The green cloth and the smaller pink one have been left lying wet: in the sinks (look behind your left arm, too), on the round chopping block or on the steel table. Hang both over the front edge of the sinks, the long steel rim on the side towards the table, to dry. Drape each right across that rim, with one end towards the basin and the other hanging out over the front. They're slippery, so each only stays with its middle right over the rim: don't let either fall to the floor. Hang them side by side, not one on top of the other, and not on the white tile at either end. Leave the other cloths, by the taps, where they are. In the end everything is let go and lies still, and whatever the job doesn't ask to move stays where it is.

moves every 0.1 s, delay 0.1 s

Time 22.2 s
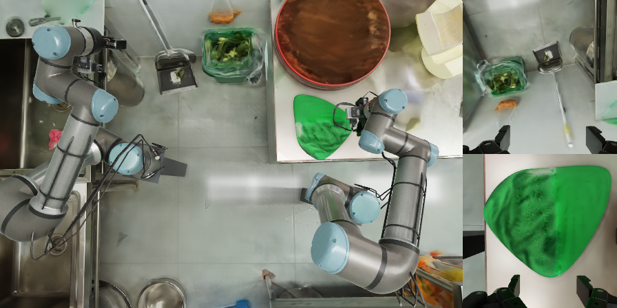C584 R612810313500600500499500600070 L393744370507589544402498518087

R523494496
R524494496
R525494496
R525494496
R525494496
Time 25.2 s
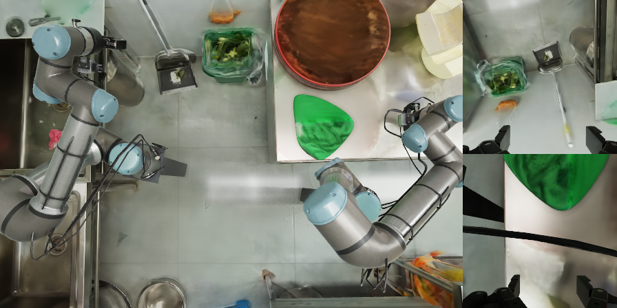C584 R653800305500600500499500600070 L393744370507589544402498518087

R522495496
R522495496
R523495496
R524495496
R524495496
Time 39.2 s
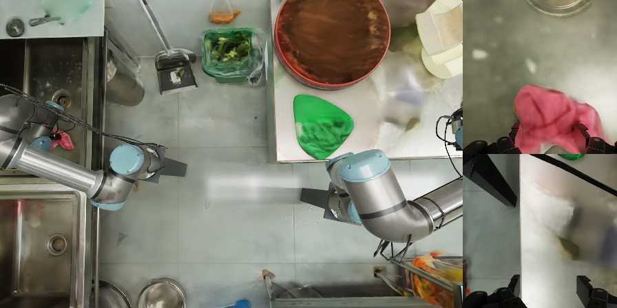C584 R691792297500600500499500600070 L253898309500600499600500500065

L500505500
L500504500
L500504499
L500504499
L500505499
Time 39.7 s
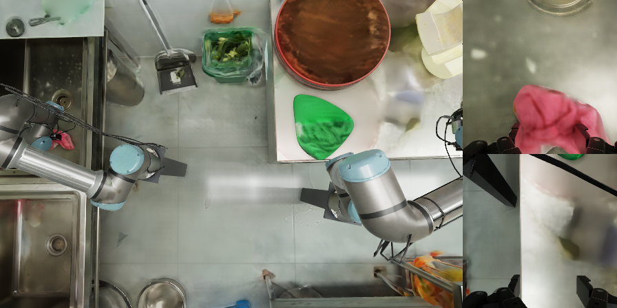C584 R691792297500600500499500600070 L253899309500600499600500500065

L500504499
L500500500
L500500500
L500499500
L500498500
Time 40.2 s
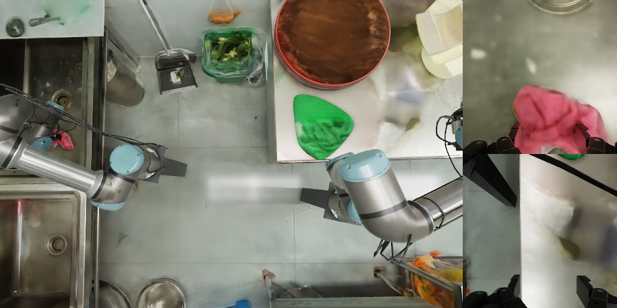C584 R691792297500600500499500600070 L253899309500600499600500500066

L500497500
L499496500
L499496500
L499497500
L499498500
hold
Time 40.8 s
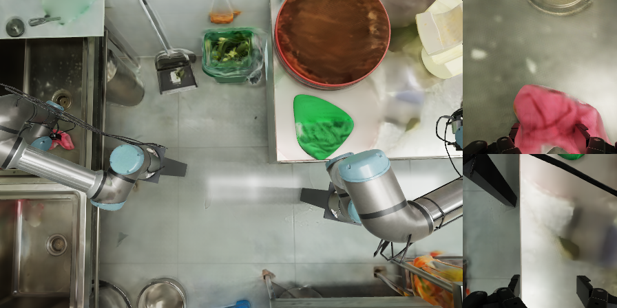C584 R691792297500600500499500600070 L253899309500600499600500500066

hold
L500499500500500500460
L500500500500500500460
L500500500500500500460
hold
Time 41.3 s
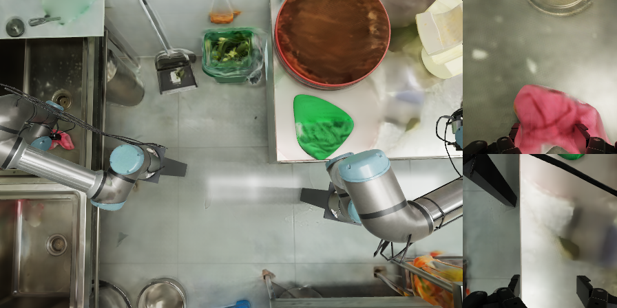C584 R691792297500600500499500600070 L253898309500600499600500500059

L500501500500500500460
L501501500500500500463
L501501500500500500464
L501501500500500500464
L501501500500500500464
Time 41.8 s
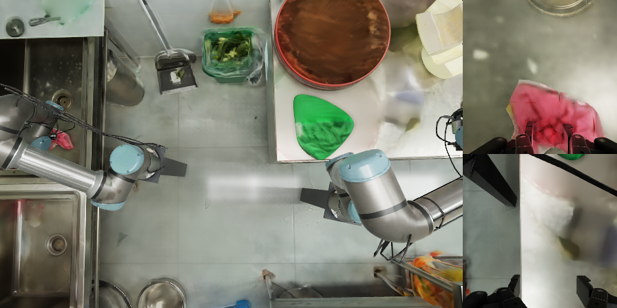C584 R691792297500600500499500600070 L253898309500600499600500500036

hold
hold
hold
hold
hold
L500501499
hold
L500501499
L500500500
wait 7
L500496500
L500492500
L500487500
L499483500
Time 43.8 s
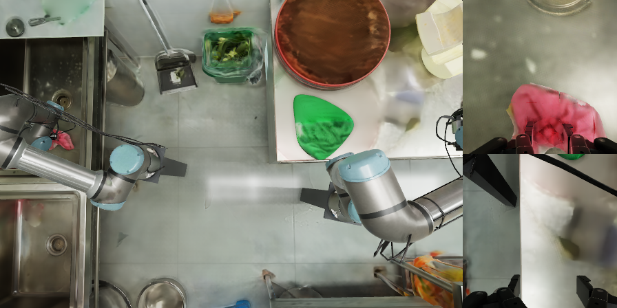C584 R691792297500600500499500600070 L253898309500600499600500500036

L498475501500503500490
L498469501500507500490
L499458501500514500490
L499449501500520501490
L502439500500524501490
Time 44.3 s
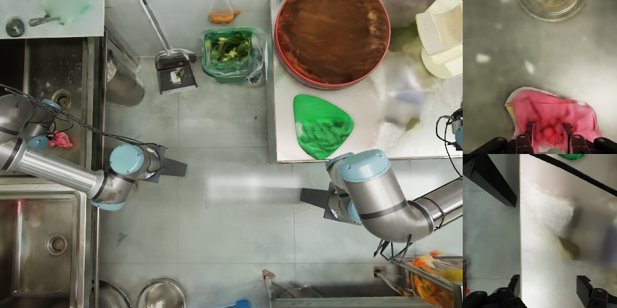C584 R691792297500600500499500600070 L254891309501600499600499495036

L505430499501527501490
L510424498501527500490
L513420498501527500490
L517418498500527500490
L518417498500528500490
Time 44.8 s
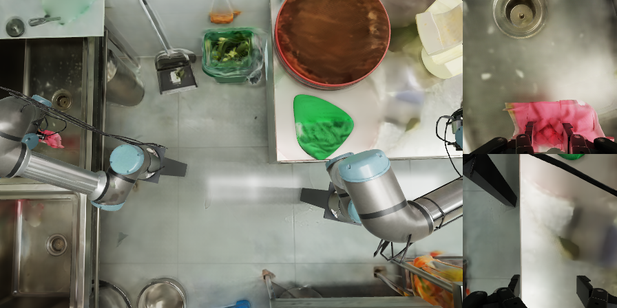C584 R691792297500600500499500600070 L256871308500600499595499469036

L520416497500529500490
L520416497500530500490
L521416496500530500490
L521416496500530500490
L516436497501523501490
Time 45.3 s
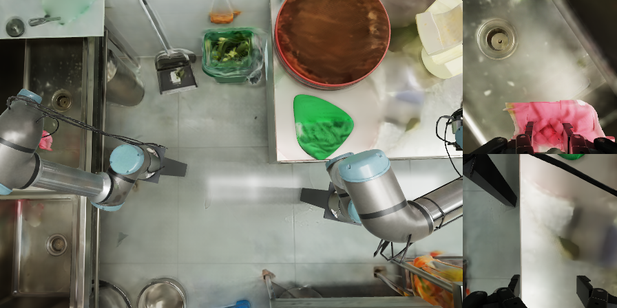C584 R691792297500600500499500600070 L261847307501600499581499442036

L511455498501515501490
L506474499501509501490
L503486500500504500490
L501492500
L500495500
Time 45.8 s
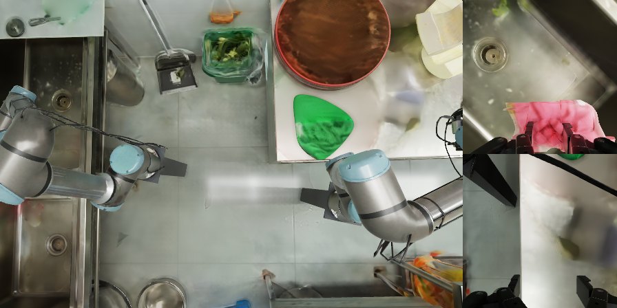C584 R691792297500600500499500600070 L265834306500600499571499430036

L499496501
L499498501
L499499500
hold
hold
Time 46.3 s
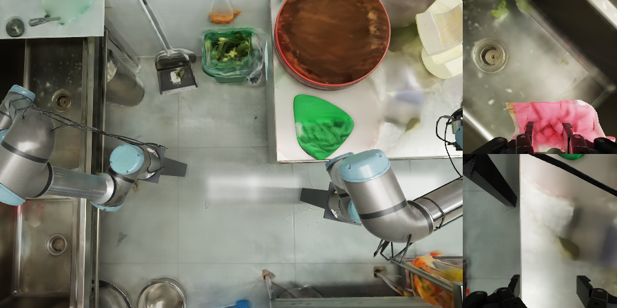C584 R691792297500600500499500600070 L265833306500600499571499429035

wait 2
L500501500500501500490
L502501500500503500490
L504500500500506500490
L507499501500511500490
L511498501500515500490
L514496502500520500490
L517496502500525500490
L519495501500529500490
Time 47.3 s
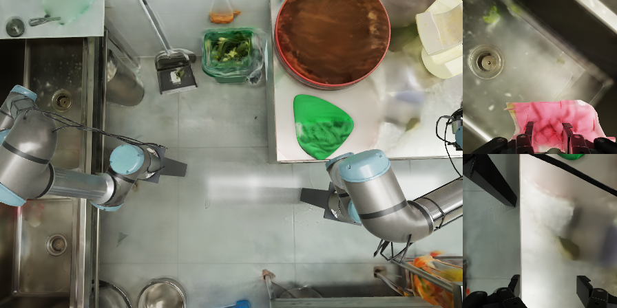C584 R691792297500600500499500600070 L267833306500600499562499421035

L521495501500533500490
L524495501500536500490
L526495501500539500490
L528495501500542500490
L529495500500544499490
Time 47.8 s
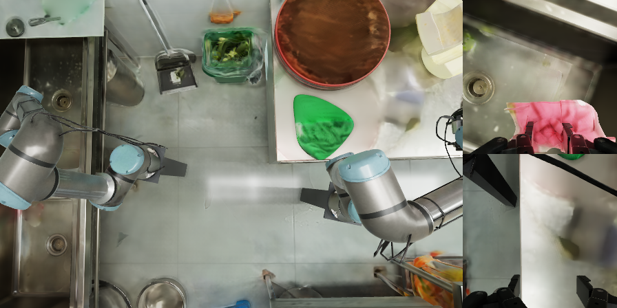C584 R691792297500600500499500600070 L272831307500600499536499407035

L530495500500546499490
L531496499500548499490
L532497499500549499490
L533497498500550499490
L533498498500551500490
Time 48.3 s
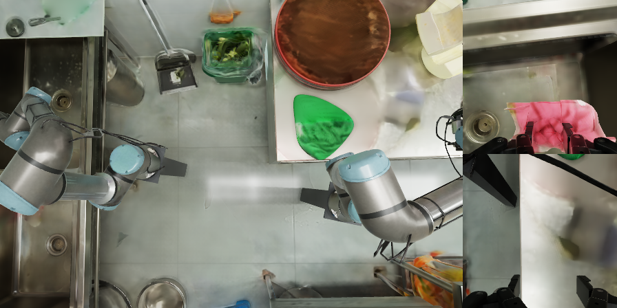C584 R691792297500600500499500600070 L282830306500600499484499401035

L533498497500551500490
L533499497500550500490
L531499497501550500490
L531500496500549499490
L530500496500547499490
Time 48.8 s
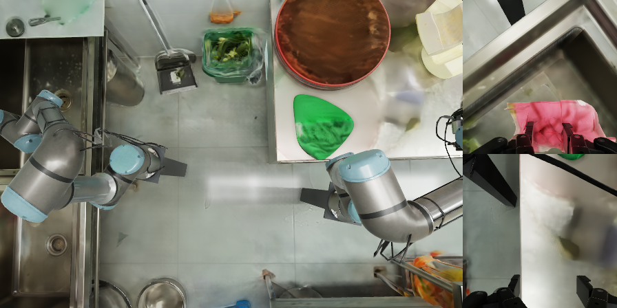C584 R691792297500600500499500600070 L290829305500600499441499419035

L529501496500546499490
L527501495500543499490
L526502495500541500490
L524502495500538500490
L522502495500535500490
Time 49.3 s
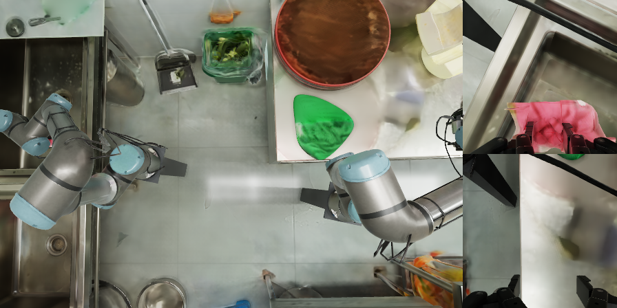C584 R691792297500600500499500600070 L298829303500600500410500455035

L519502496500531500490
L517502496500528500490
L514502497500523500490
L511502497500518500490
L508501498500513500490
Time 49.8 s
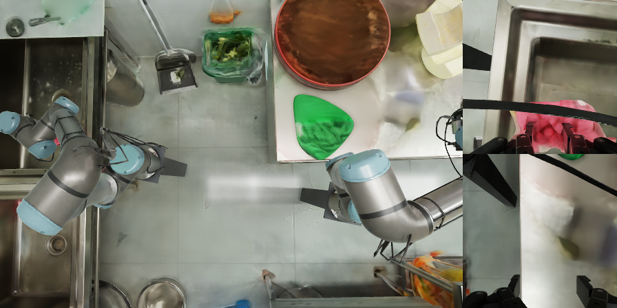C584 R691792297500600500499500600070 L304830302500600500401500489035

L505501499500509500490
L504501499500505500490
L502501500
hold
hold
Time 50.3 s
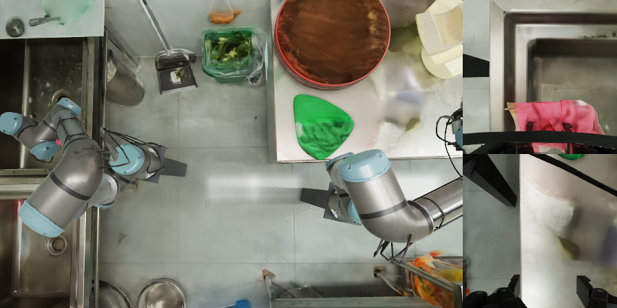C584 R691792297500600500499500600070 L306830301500600500400500498035

hold
L507500500
L513501500
L518501501
L518501500
L519502500
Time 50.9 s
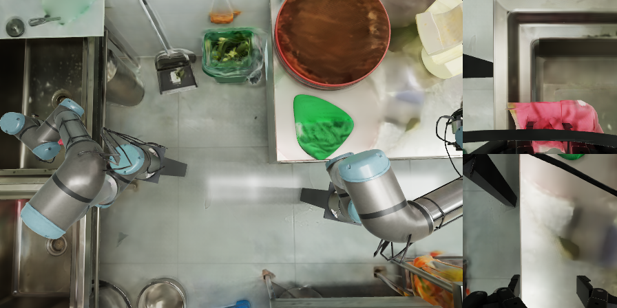C584 R691792297500600500499500600070 L308830301500600500400500499035

L520502500
L522502501
L522502501
L522502501
L520502500
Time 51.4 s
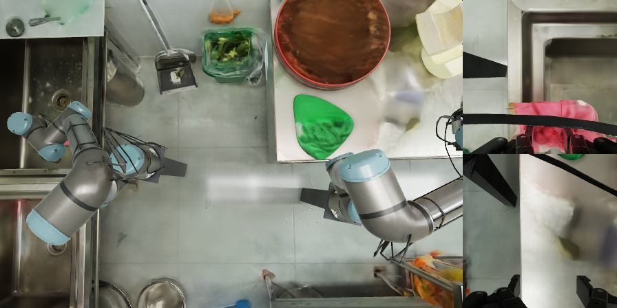C584 R691792297500600500499500600070 L314831301500600500400500499035

L515502500
L514501500
L513501500
L513501500
L512501500
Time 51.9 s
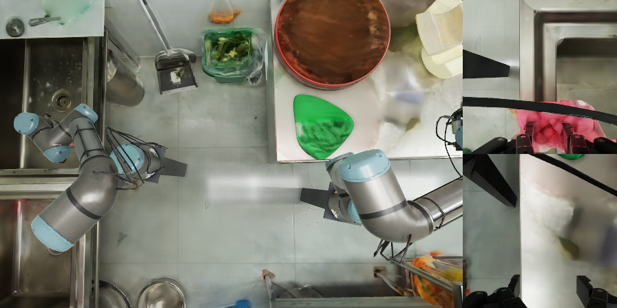C584 R691792297500600500499500600070 L319831301500600500400500499035

L511501500
L510501500
L510501500
L509501500
L508501500
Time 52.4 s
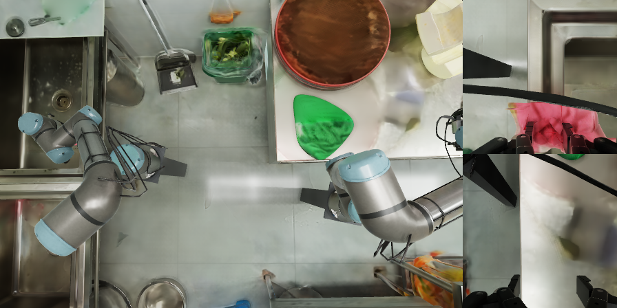C584 R691792297500600500499500600070 L323832301500600500400500499035

L507501500
L507501500
L506501500
L506501500
L505500500
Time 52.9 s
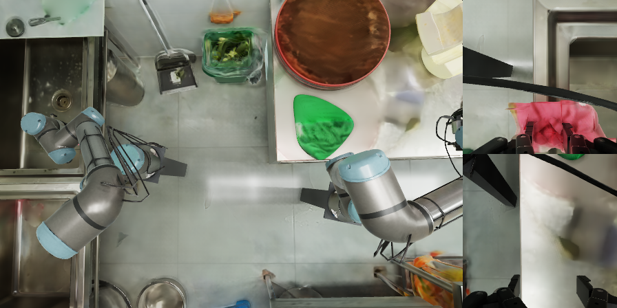C584 R691792297500600500499500600070 L325832301500600500400500499035

L505500500
L504500500
L504500500
L504501500
L504501500
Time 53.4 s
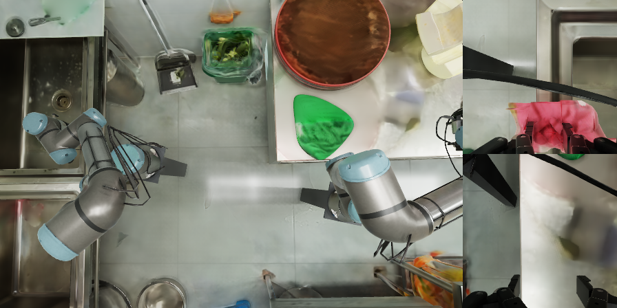C584 R691792297500600500499500600070 L326832301500600500400500499035

L504501500
L505500500
L505500499
L504500499
L503500499
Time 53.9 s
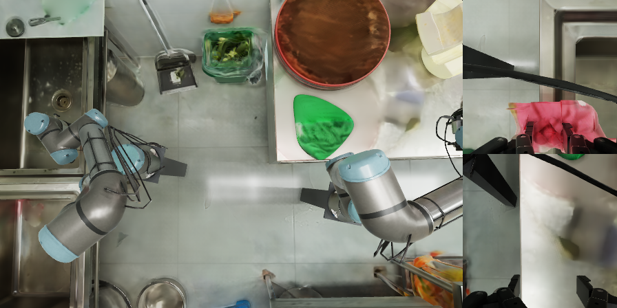C584 R691792297500600500499500600070 L327832301500600500400500499035

hold
hold
hold
hold
L499501501
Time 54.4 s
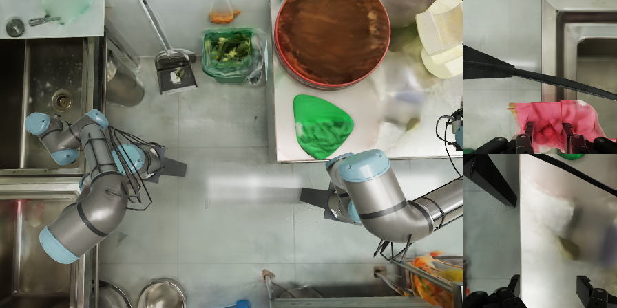C584 R691792297500600500499500600070 L328832301500600500400500499035

L499502501
L499503502
L499503503
L499504503
L499504503
L499504502
L499503502
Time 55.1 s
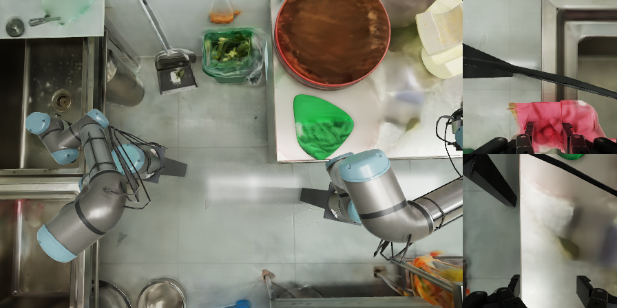C584 R691792297500600500499500600070 L328833302500600500400500499035

L499503502
L499503502
L499503502
L499503502
L499504502
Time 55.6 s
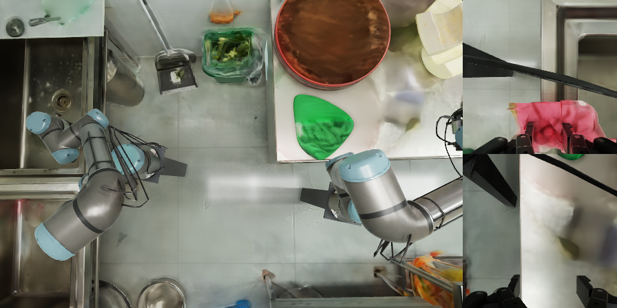C584 R691792297500600500499500600070 L328834302500600500400500499035

L499504503
L499504503
L499503502
L499503502
L499503502
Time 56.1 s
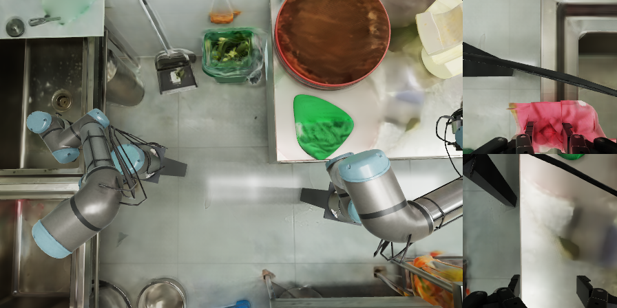C584 R691792297500600500499500600070 L327835303500600500400500499035

L499503502
L499503502
L499504502
L499504503
L499504503
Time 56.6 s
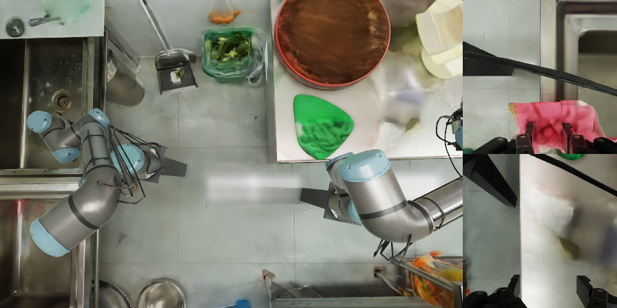C584 R691792297500600500499500600070 L327836303500600500400500499035

L500503502
L500503502
L500504502
L499504502
L500500500
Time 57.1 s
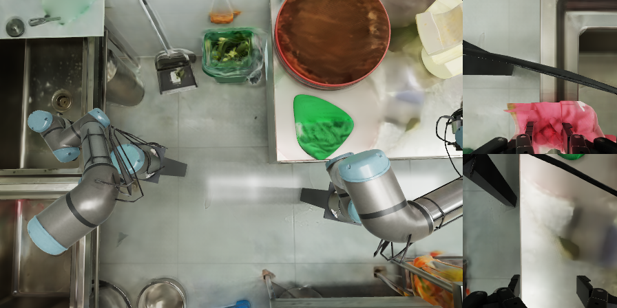C584 R691792297500600500499500600070 L327836304500600500400500499035

L500500500
hold
hold
hold
hold
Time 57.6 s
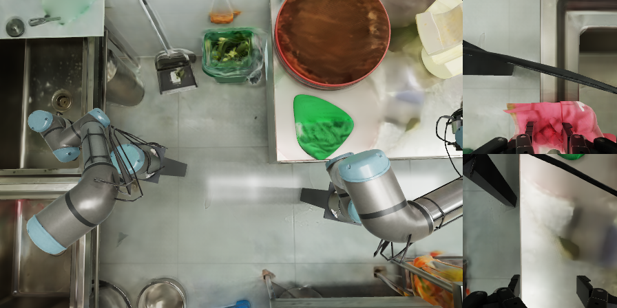C584 R691792297500600500499500600070 L327837304500600500400500499035

L500500501500500500530
L499500501500500500530
L499500501500500500530
L499500500500500500530
L500500500500500500524
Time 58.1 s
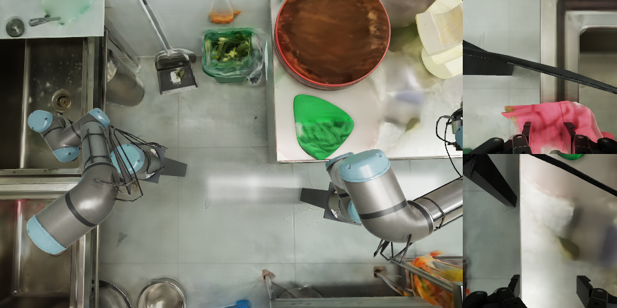C584 R691792297500600500499500600070 L327837304500600500400500499049

L500500500500500500508
hold
hold
hold
hold
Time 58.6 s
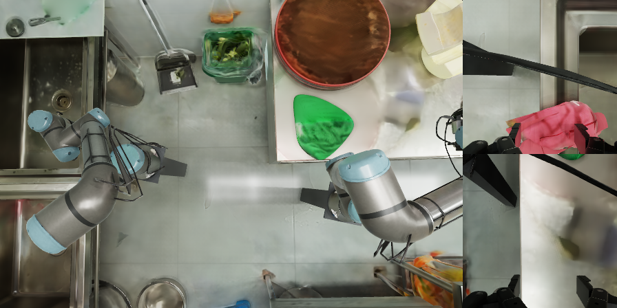C584 R691792297500600500499500600070 L327837304500600500400500499065

hold
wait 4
L500490500
L500480500
L498466507
L496455515
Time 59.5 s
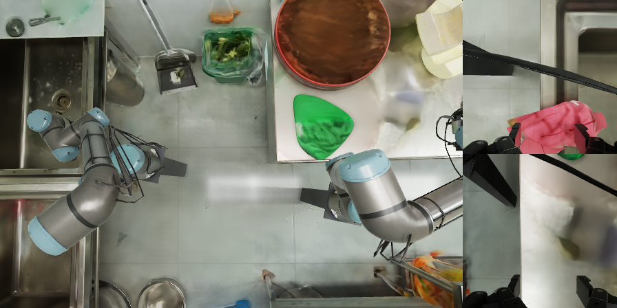C584 R691792297500600500499500600070 L327835304500600500400500499065

L494448522
L493444526
L492442528
L492441529
L494455523
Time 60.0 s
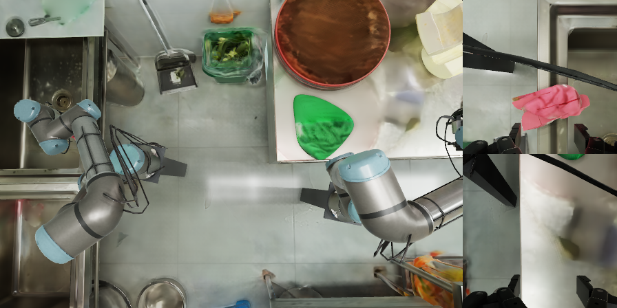C584 R691792297500600500499500600070 L326820311500600500400500499065

L496468516
L498482509
L499490505
L500495502
L500498501
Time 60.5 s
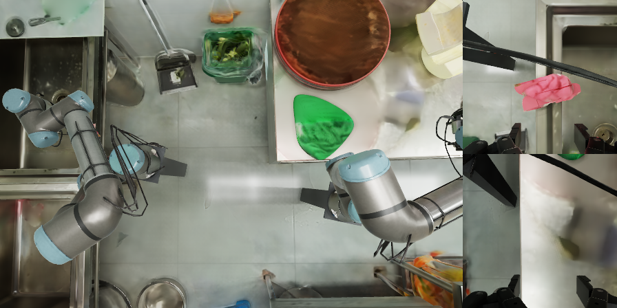C584 R691792297500600500499500600070 L325811315500600500400500499065

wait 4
L500500502
L500498510500502500500
L501494523500504500500
L503490539500507500500
L507486557500510500500
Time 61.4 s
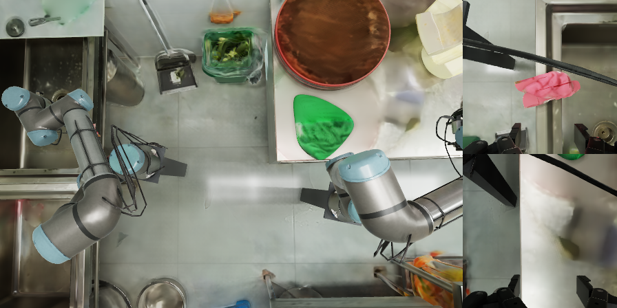C584 R691792297500600500499500600070 L325810318500600500400500500065

L513483575500513500500
L522481592500515500500
L534479608500518500500
L548478622500520500500
L542483597500516500500
